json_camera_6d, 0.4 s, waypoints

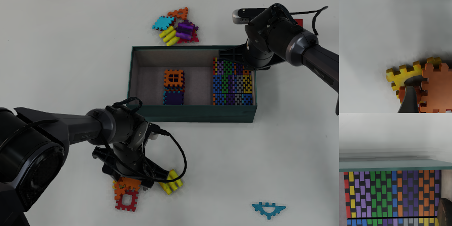R 195 -112 884, 9 17 98, 100 1 -10, 2. L -83 149 854, -3 57 82, 94 30 -17, 61. Camera 856, -8 -40 -91
{"right": {"position": [0.195, -0.112, 0.884], "rotation": [0.027, -0.985, 0.168, 0.995, 0.010, -0.098], "gripper": 0.002}, "left": {"position": [-0.083, 0.149, 0.854], "rotation": [0.337, -0.766, 0.547, 0.941, 0.296, -0.166], "gripper": 0.061}}

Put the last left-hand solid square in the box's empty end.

{"right": {"position": [0.195, -0.111, 0.884], "rotation": [0.026, -0.985, 0.169, 0.995, 0.010, -0.097], "gripper": 0.000}, "left": {"position": [-0.083, 0.148, 0.856], "rotation": [0.356, -0.765, 0.537, 0.934, 0.312, -0.175], "gripper": 0.062}}
